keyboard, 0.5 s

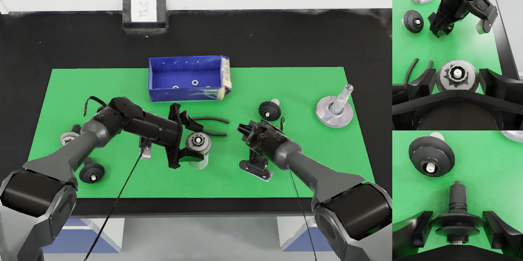R 188 814 433, 24 87 44, 87 0 -49, 65. L -5 746 392, 77 64 3, 1 4 -100, 65. Camera 849, -1 87 50, 100 1 0

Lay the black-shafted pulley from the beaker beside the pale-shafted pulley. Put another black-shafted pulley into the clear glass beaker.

R> z16 L> r1 x41
